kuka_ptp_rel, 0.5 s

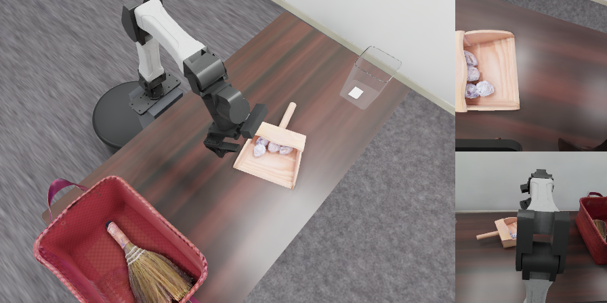R joints -7 101 95 -57 -5 -21, 391 -47 166, 45 3 -89, 25 -96 9, 74. Camera 676 -361 959, -30 34 -89, 74 67 1

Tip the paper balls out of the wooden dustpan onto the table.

PTP_REL {A1 9.23, A2 4.92, A3 4.46, A4 -1.50, A5 0.76, A6 6.32}
GRIP(73.8)
